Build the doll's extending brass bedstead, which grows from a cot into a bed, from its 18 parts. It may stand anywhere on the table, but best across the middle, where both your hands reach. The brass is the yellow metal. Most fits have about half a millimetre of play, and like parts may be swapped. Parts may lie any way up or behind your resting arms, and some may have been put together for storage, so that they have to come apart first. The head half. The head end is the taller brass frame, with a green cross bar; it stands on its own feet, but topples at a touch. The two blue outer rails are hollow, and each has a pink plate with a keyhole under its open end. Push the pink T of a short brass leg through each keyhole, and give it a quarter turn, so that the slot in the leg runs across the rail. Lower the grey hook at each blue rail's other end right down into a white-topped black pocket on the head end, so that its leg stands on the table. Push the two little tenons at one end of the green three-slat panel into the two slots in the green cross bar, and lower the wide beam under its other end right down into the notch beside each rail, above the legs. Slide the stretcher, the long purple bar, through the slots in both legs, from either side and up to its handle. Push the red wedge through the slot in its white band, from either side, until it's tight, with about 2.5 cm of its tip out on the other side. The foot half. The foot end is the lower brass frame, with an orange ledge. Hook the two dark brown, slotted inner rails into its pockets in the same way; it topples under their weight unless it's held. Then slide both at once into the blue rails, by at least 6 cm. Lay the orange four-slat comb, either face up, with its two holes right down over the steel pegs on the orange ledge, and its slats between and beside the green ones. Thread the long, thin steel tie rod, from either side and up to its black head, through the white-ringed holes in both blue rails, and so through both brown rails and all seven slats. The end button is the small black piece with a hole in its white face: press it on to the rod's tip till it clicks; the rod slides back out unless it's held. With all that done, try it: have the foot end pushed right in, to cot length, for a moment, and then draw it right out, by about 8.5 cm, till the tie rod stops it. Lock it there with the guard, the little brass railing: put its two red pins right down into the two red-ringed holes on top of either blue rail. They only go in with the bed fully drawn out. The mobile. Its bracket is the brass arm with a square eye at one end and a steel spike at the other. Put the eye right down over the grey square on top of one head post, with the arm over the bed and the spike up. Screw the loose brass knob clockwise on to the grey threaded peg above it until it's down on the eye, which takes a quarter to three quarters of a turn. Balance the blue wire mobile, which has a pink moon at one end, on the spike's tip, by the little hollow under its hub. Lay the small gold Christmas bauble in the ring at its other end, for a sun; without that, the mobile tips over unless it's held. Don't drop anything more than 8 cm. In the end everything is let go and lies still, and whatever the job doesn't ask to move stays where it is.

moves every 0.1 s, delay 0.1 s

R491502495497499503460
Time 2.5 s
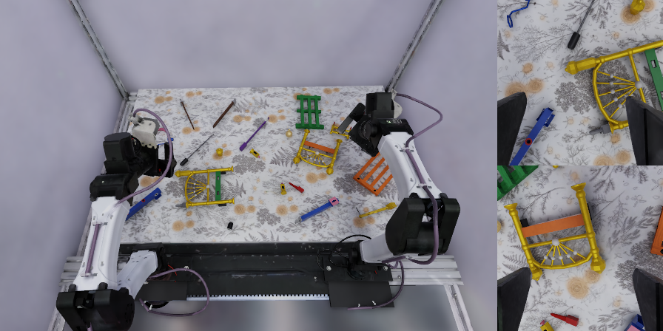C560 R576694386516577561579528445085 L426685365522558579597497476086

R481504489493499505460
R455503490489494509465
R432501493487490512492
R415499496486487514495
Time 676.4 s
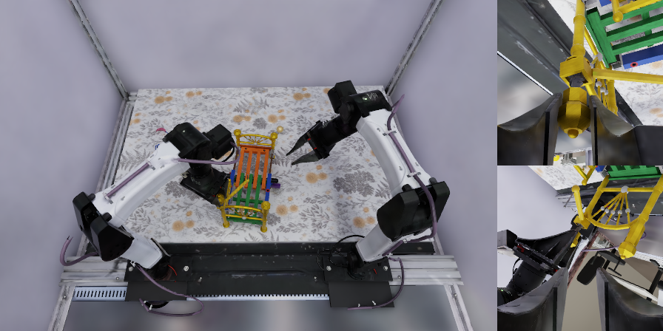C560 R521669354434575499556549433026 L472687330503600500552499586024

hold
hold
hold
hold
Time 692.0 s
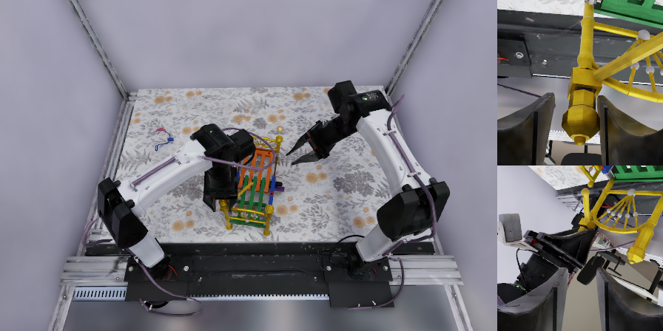C560 R521669354434575499556549433025 L473691327498600495600502499038

L507494506504531495500
L507494507503528496500
L508494508503524496500
L508494508504517496500
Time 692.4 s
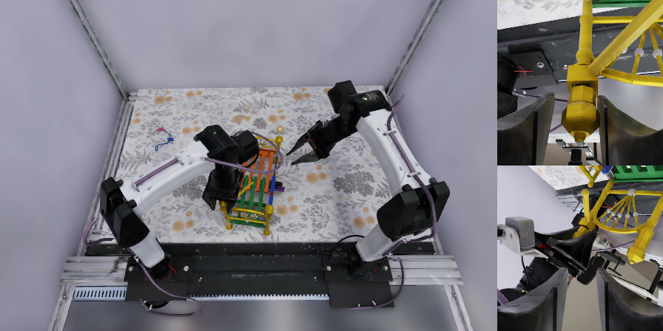C560 R521669354434575499556549433025 L473691327497600495596501474038

L507494507504511496500
L507493506504507495500
L507493506504504495500
L507493506504503495500
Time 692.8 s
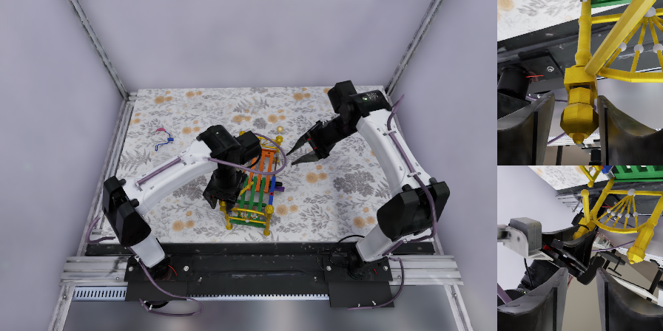C560 R521669354434575499556549433025 L473692327497600495594501466038

L507493506504502495500
L507494506503502496500
L506495505503501496500
L504497503502500497500
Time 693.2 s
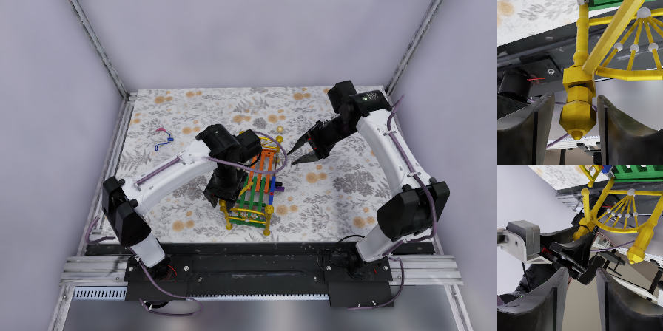C560 R521669354434575499556549433025 L474690328500600497593499464038

L502499501
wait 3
L499499499500501500500
L499499499500503500500
L500498498500508500500
L500497498500513499500
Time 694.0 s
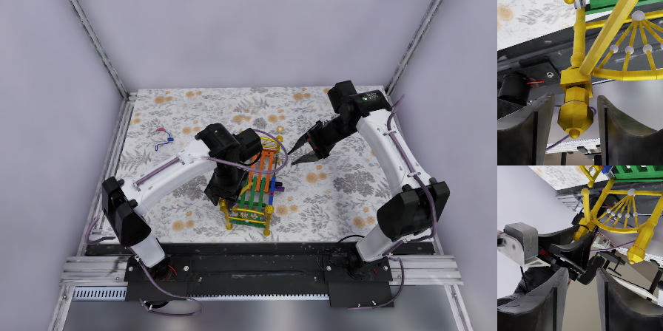C560 R521669354434575499556549433025 L475690329500600497593499463038

L500496498500517499500
L500495499500519499500
L501495499500518499500
L501496498499516499500
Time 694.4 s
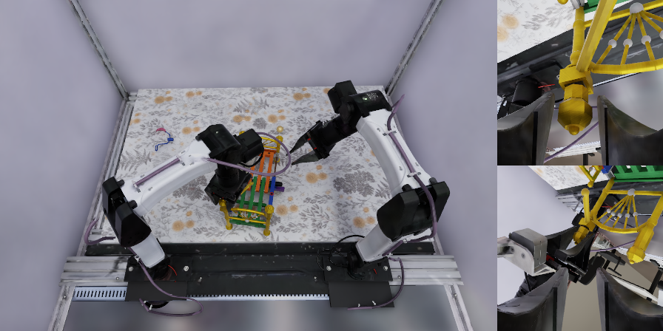C560 R521669354434575499556549433025 L475689329501600498586498449038

L500498498499511500500
L499499498498507500500
L499500498498504501500
L499500498498503501500
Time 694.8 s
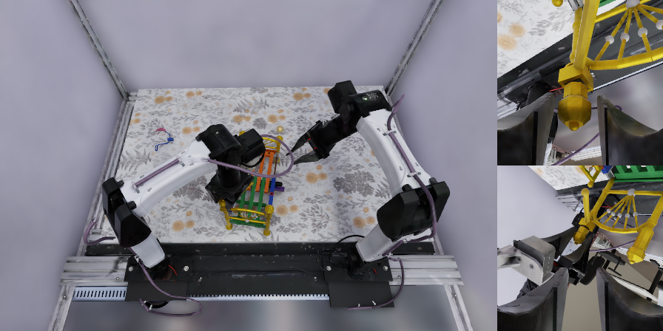C560 R521669354434575499556549433025 L475689329502600499581498442038

L499500497
L499500497
L499500497
L499500498
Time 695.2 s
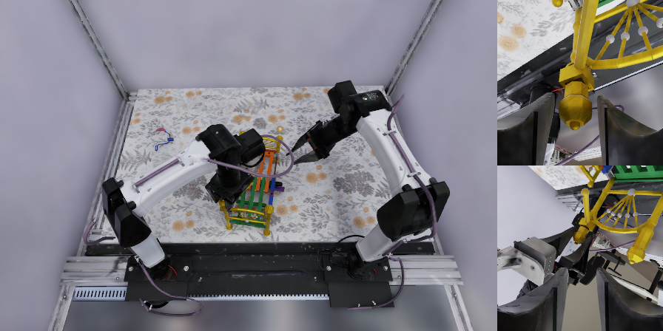C560 R521669354434575499556549433025 L475688329502600499581498441038

L500501498
L500501499
L500502499
L501502499
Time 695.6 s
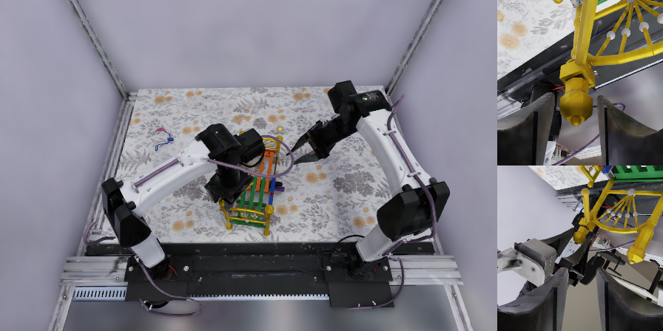C560 R521669354434575499556549433025 L475688328501600498580498440038

L501502500
hold
hold
hold
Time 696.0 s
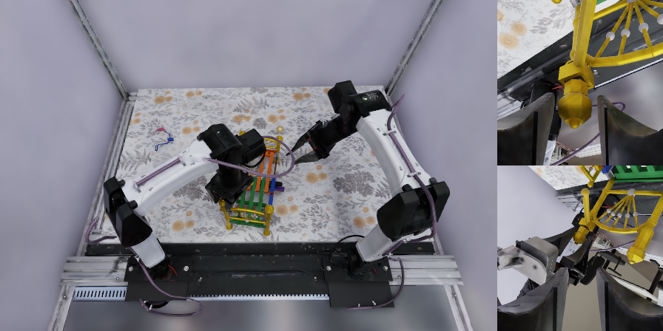C560 R521669354434575499556549433025 L475689328501600497580498440038

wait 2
L500500500500499499494
L500500500500499499494
L500500500500500499489
L500500500501500500489
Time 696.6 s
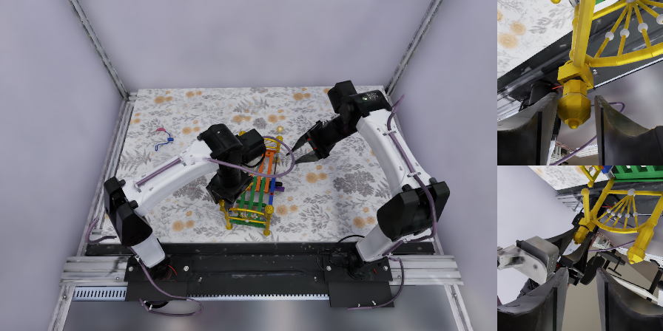C560 R521669354434575499556549433025 L475689328501600497580498440028

L500500500501500500489
L499500501501500500489
L499500501501500500489
L499500501501500500494
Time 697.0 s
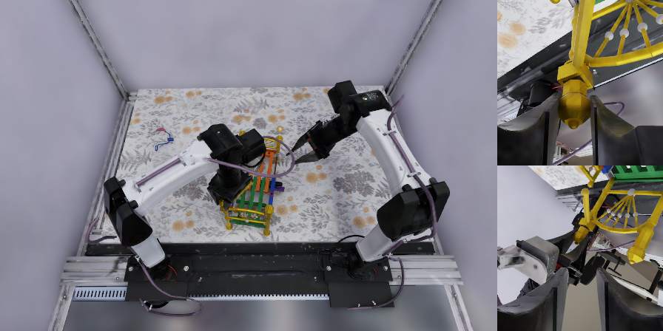C560 R521669354434575499556549433025 L475689328501600497580498440025

L500500500501500500494
L500500500500500499494
L500500500500500499504
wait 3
L499501500
L499502499500505500500
L499502499500511500500
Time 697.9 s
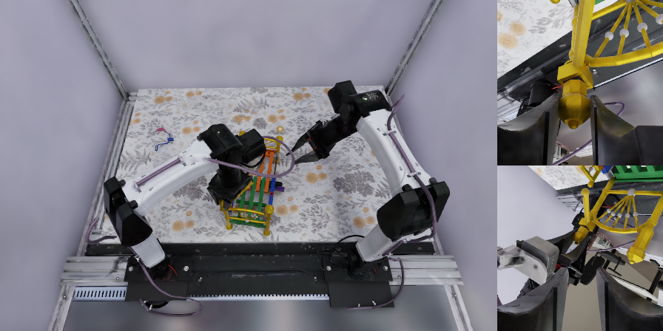C560 R521669354434575499556549433025 L475689328501600497580497440025

L499502499500520501500
L499502499500526501500
L499502499500531501500
L499503500500533501500
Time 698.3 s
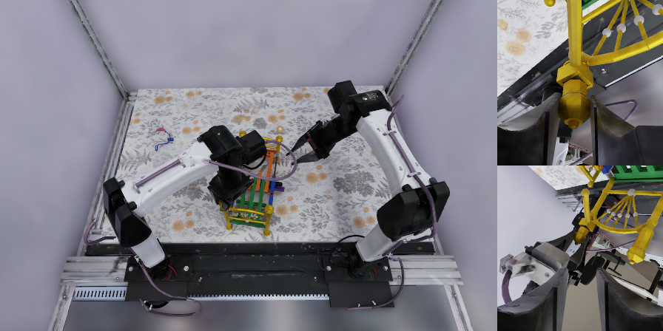C560 R521669354434575499556549433025 L475689328502600497568497426025

L499503500500535502500
L499503500500535502500
L499503500501536502500
L499503500501535502500
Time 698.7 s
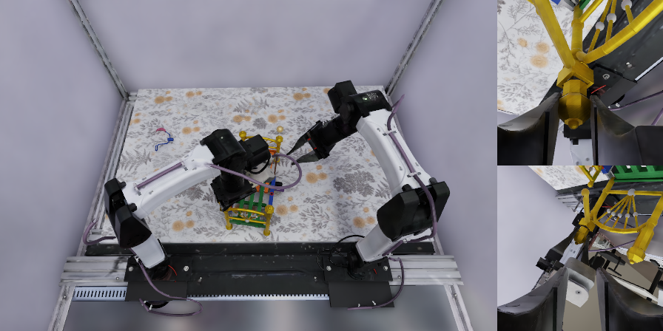C560 R521669354434575499556549433025 L475689328501600498542498409025

L498503500500535502500
L498503500500535502500
L499503500500530502500
L499503500500525502500
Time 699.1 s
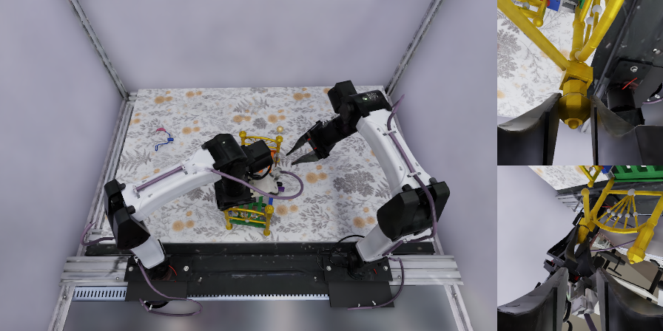C560 R521669354434575499556549433025 L475689328500600499512499401025

L499502500499516502500
L498502500499510502500
L498502500499505501500
L499502500499503501500
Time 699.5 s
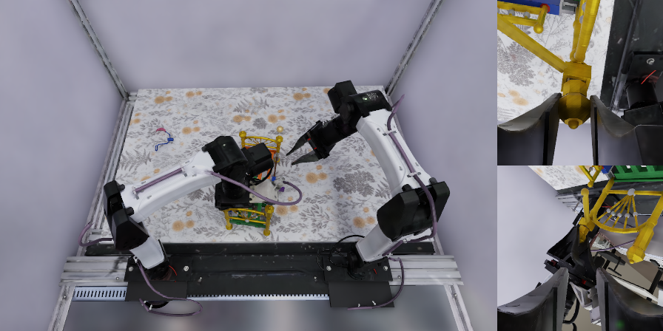C560 R521669354434575499556549433025 L475689328500600499500499400025

L499502499
L499502499
L499502499
L499502499
